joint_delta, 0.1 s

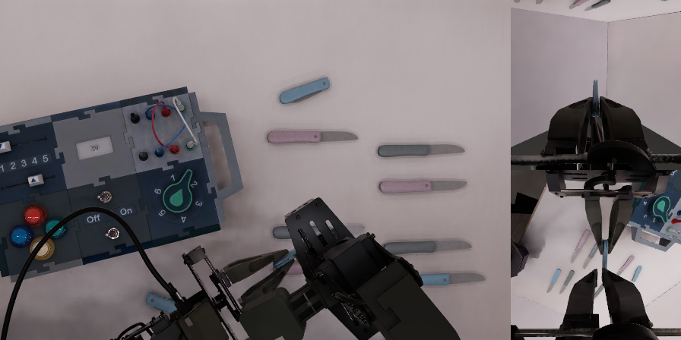R joints 32 -13 32 -2 68 -87, 244 -146 224, 5 3 -100, 86 50 5, 7. L joints -59 25 52 1 -77 0, 239 -111 186, 51 -86 -1, 86 51 -1, 8. Camera 301 -4 844, 8 -11 -99, -4 -99 11

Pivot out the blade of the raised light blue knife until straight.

R500500489502498499498 L497497497500500504492
